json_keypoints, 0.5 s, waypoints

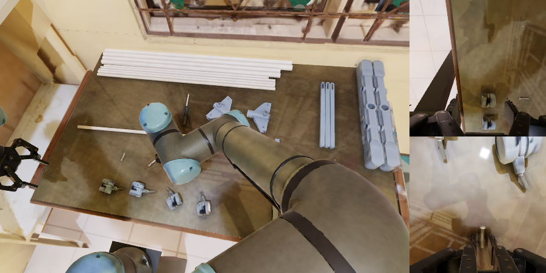R 366 200 18, 0 0 -100, -37 93 0, 18. L 215 562 171, 0 -42 -91, 100 -2 1, 65. Camera 102 -15 811, 42 17 -89, 19 -98 -9
{"right": {"points": [365.3, 200.4, 138.4, 372.7, 182.7, 18.4, 358.4, 218.1, 18.3]}, "left": {"points": [214.9, 612.9, 280.1, 257.1, 561.1, 171.7, 171.9, 562.9, 171.1]}}

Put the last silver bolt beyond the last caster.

{"right": {"points": [354.1, 151.8, 194.1, 360.4, 133.8, 74.1, 348.3, 169.8, 74.1]}, "left": {"points": [214.9, 612.8, 280.0, 257.4, 561.0, 171.6, 171.7, 562.9, 171.0]}}
